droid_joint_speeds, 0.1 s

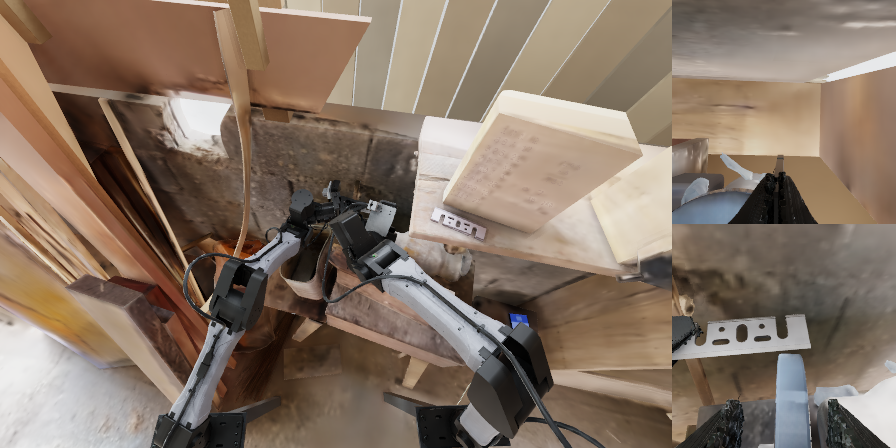R joints 36 110 89 -33 48 42, 453 -136 177, 75 -39 -54, -42 -90 6, 38. L joints -25 159 125 39 55 -95, 550 -101 128, 16 -99 4, 4 5 100, 4. Camera 110 -3 785, 50 -2 -87, -2 -100 1

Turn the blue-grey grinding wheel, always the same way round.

[-0.07, -0.05, -0.15, 0.19, -0.05, -0.11, 0.59, -0.01, 0.01, 0.02, -0.01, -0.01, 0.02, 1.00]
